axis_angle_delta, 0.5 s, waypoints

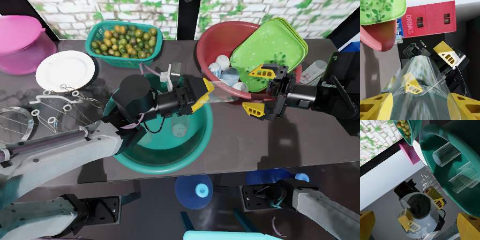R 282 -191 245, 43 84 -33, -59 -1 -81, 79. L 278 -70 245, 25 -97 1, -11 -2 99, 51. Camera 65 29 570, 39 -7 -92, -7 -100 4

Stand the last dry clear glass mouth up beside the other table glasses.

right position: -0.4 3.8 -0.2; rotation: 0.58 0.71 0.40 1.9; gripper: 7.9
left position: -0.2 -0.7 -0.2; rotation: -0.39 0.63 -0.67 2.0; gripper: 4.0
